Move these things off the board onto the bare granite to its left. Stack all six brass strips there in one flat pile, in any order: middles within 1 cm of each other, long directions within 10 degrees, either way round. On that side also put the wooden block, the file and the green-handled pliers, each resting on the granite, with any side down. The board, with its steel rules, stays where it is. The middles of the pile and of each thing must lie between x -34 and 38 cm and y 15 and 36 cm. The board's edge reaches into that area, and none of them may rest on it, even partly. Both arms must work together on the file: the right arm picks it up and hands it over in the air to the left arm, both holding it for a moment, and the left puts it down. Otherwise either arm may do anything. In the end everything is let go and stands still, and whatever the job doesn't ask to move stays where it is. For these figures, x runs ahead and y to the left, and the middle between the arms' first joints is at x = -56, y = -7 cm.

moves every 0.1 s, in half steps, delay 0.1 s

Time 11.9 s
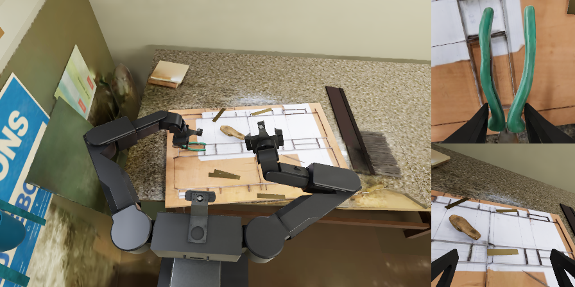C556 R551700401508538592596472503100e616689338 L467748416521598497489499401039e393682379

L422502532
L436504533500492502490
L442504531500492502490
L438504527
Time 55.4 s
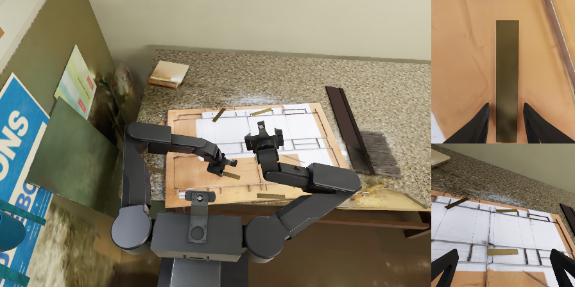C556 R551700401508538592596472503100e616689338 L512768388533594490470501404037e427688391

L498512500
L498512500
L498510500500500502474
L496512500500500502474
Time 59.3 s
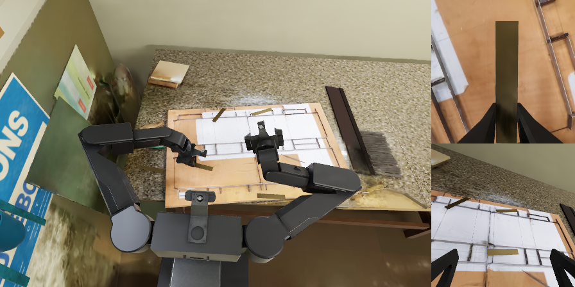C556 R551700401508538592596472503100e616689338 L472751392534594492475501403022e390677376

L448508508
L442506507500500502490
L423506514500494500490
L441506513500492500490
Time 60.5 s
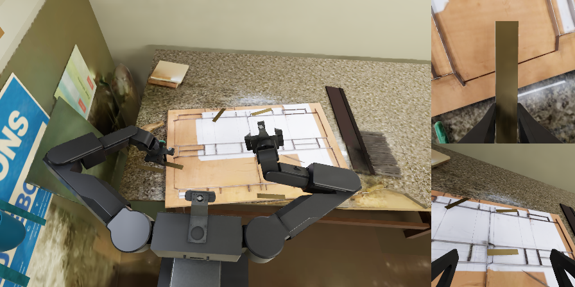C556 R551700401508538592596472503100e616689338 L439752394534594492475500403022e368680358

L441516521502492500490
L437526519
L425532520498490500490
L441532515496490502490
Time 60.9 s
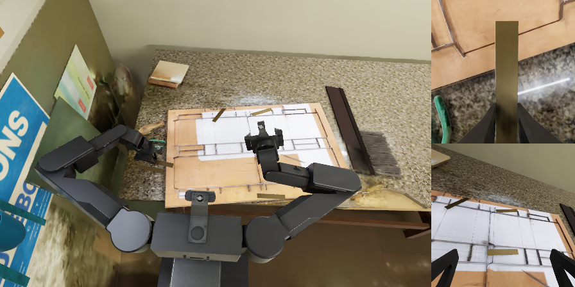C556 R551700401508538592596472503100e616689338 L428754396535594494476503403022e364682352

L455538512498492502490
L463542511
L460548505496494500490
L462540505496494502490
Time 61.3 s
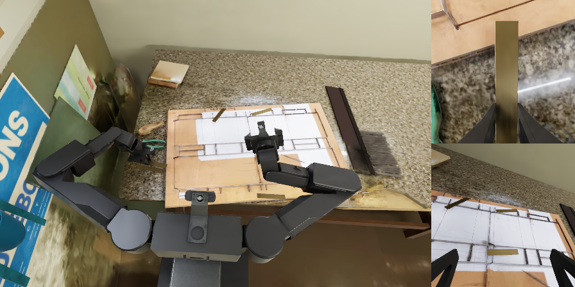C556 R551700401508538592596472503100e616689338 L421761398535594495478503402022e361686350

L474528506
L480526506
L482530503
L482530503
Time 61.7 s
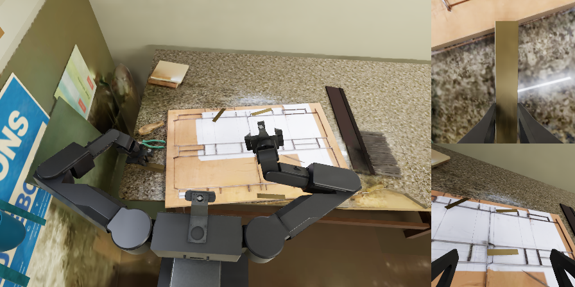C556 R551700401508538592596472503100e616689338 L419763398535594495478503402022e361688350

L484528503
L484526503
L486528501
L486526503
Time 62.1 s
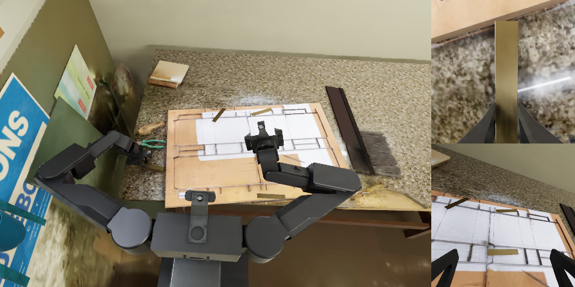C556 R551700401508538592596472503100e616689338 L418767398535594495478503403022e361690350

L486520503
L488514503
L490512503
L490512501
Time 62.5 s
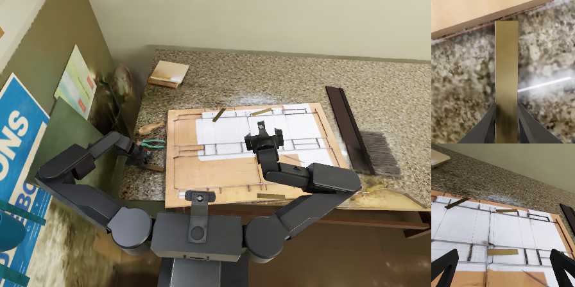C556 R551700401508538592596472503100e616689338 L417767398535594495478502402022e361690350

L490512501
L490512501
L492510503
L494506502
hold
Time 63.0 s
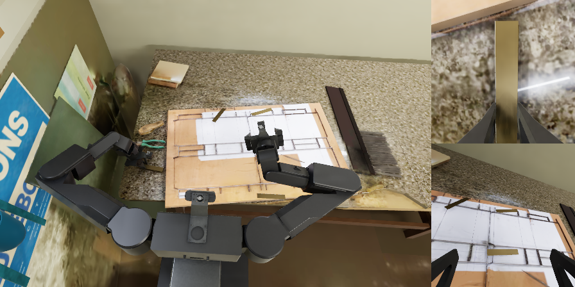C556 R551700401508538592596472503100e616689338 L416769399534594494479502402022e361691350

hold
hold
hold
L502500500500500500516
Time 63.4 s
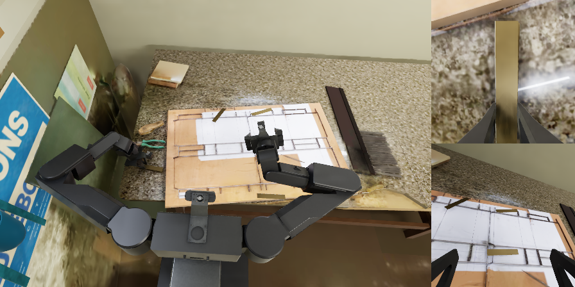C556 R551700401508538592596472503100e616689338 L416769399534594494480501402022e361691350

L502500500500500500516
L502500500500500498513
hold
hold
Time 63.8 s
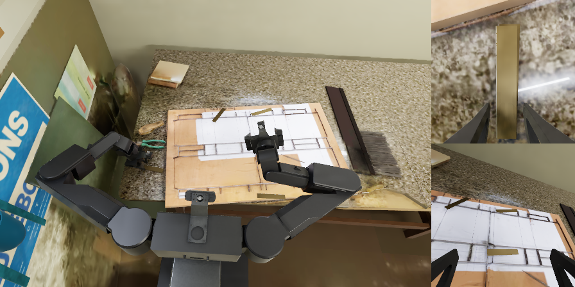C556 R551700401508538592596472503100e616689338 L416769398535594494480502402036e361690350

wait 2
L510476497
L520450496
L539426505502496498500
L555412514506494498500
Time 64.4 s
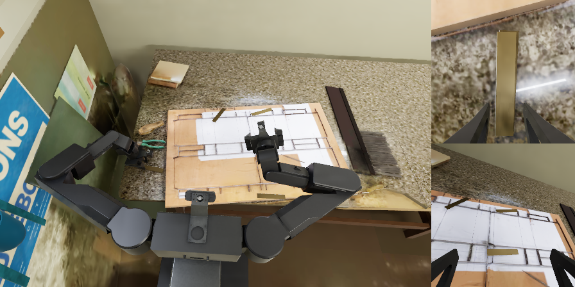C556 R551700401508538592596472503100e616689338 L419762399536593494485500401036e361688351

L560434523506494498500
L569458531504492496500
L558474528502492498500
L555480532504490498500
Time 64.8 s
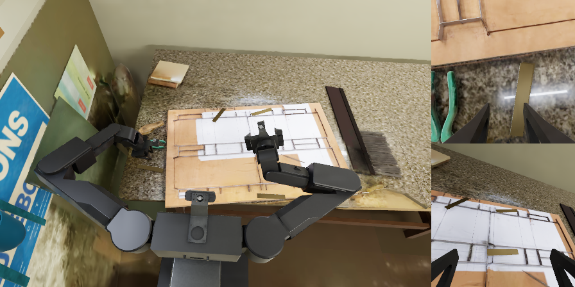C556 R551700401508538592596472503100e616689338 L429753405538593500495503400036e365683354

L559484539506484496500
L567486541506486496500
L550490522502494498500
L550494524502492498500
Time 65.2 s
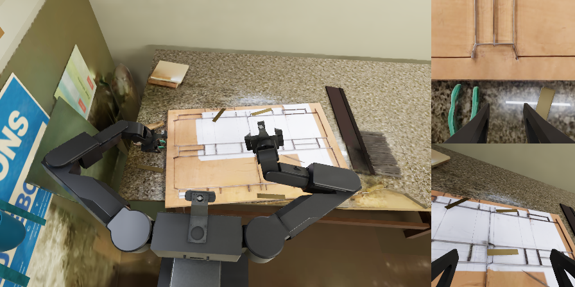C556 R551700401508538592596472503100e616689338 L438751413540591508507506400036e369682359

L557496538504484496500
L571496541504484496500
L552498524502492498500
L546500526502492498500
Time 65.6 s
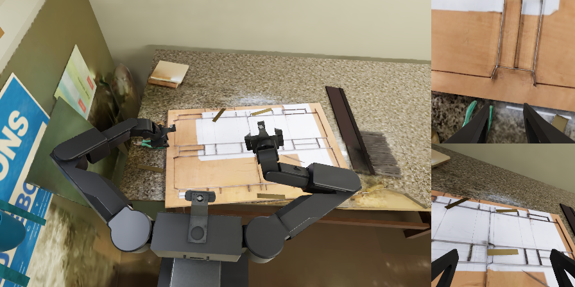C556 R551700401508538592596472503100e616689338 L448750421540590516519509402036e375681365

L551500540504484496500
L570500547504482496500
L556500524502492498500
L550500526502490498500
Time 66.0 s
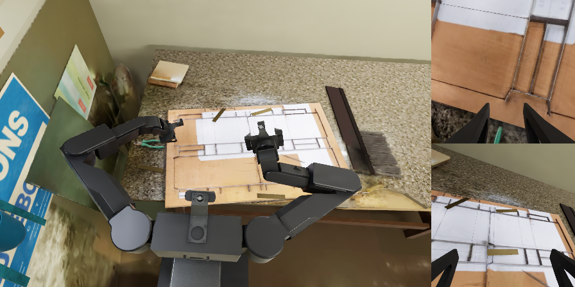C556 R551700401508538592596472503100e616689338 L457750429540589523530511405036e381682371

L551498540504482496500
L568500545506482496500
L558500524502492498500
L552500524502490498500
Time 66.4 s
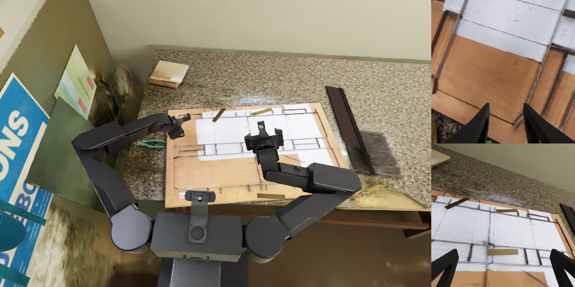C556 R551700401508538592596472503100e616689338 L465749437538587531542513410036e389683376

L553500540504482498500
L568502545504482498500
L560502523504492498500
L552500526504490498500
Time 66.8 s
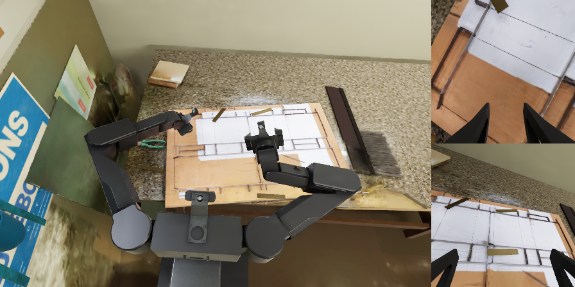C556 R551700401508538592596472503100e616689338 L475749445534585539554516417036e399684382

L547500540504482498500
L568500547504480498500
L562500525504492498500
L554502526504490498500e552518520
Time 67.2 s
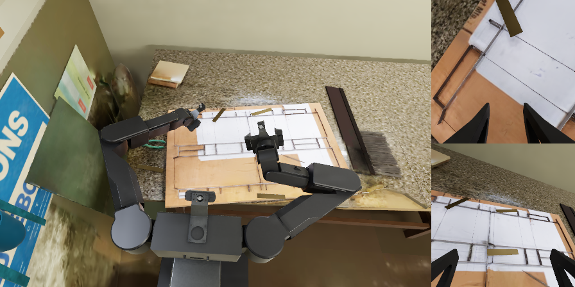C556 R551700401508538592596472503100e616689338 L484749452531584545562518424036e408686386

L545504541504482500500e560522519
L562508549506480500500
L560504527504490500500
L552512526504490500500
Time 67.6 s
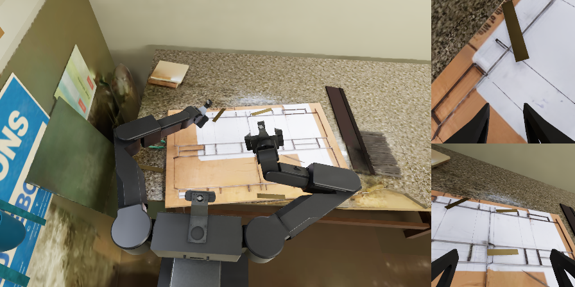C556 R551700401508538592596472503100e616689338 L493750459526582551571519432036e420689390

L541522539506484500500
L545530541504484500500
L552526524502490500500
L538520521504492500500
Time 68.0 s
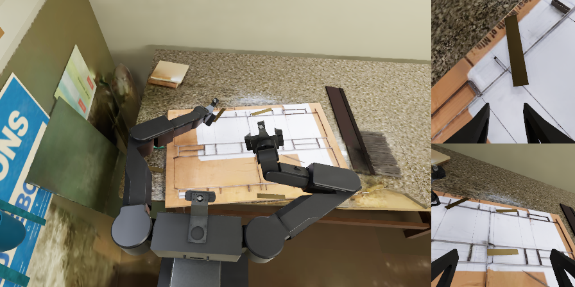C556 R551700401508538592596472503100e616689338 L500755466520581555578521441036e432693392

L522516520504492500500
L517518515502492502500
L521516510
L525512506502498500500
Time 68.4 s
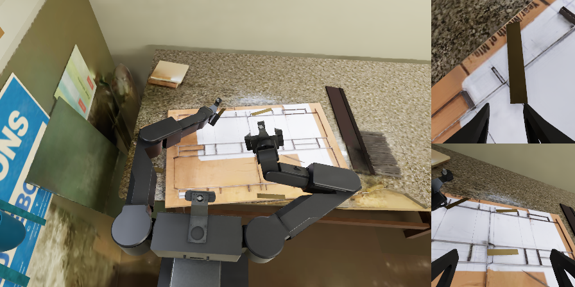C556 R551700401508538592596472503100e616689338 L502758470517580557581522446036e438696392

L519510507
L516512505500498500500
L518512505502498502500
L522510504502498502500
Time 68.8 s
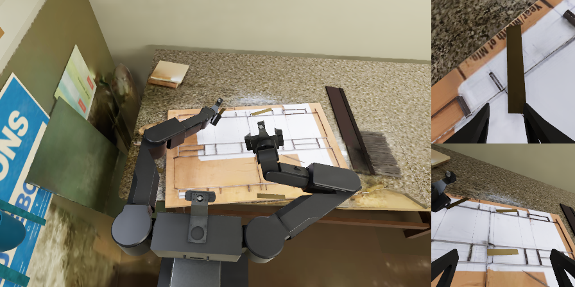C556 R551700401508538592596472503100e616689338 L503760472516580558583522448036e442698392

L520508498
L514504497
L508500497
L508500497
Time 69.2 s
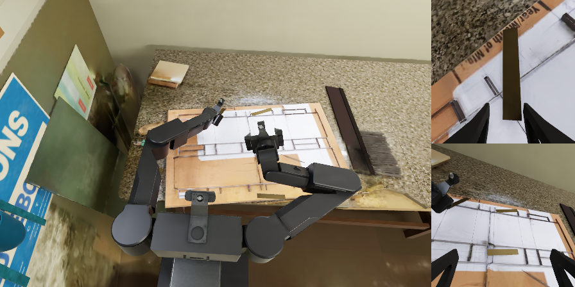C556 R551700401508538592596472503100e616689338 L505761472515580559583522449036e445698392

L508500497
L508500497
L508500497
L506500498
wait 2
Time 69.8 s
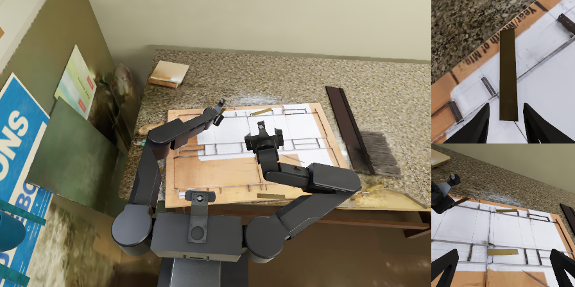C556 R551700401508538592596472503100e616689338 L506761471515580559583522448036e445698392

hold
L498500500496500494500
L498502500493498487500
L494504500488496479500
L488506501484494475500
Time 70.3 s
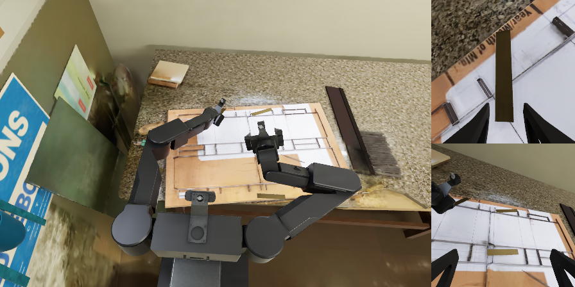C556 R551700401508538592596472503100e616689338 L508761470522581555583514446036e444699392

L474508506484492475500
L473508510486492477500
L479512508489494483500
L482518505491494489500
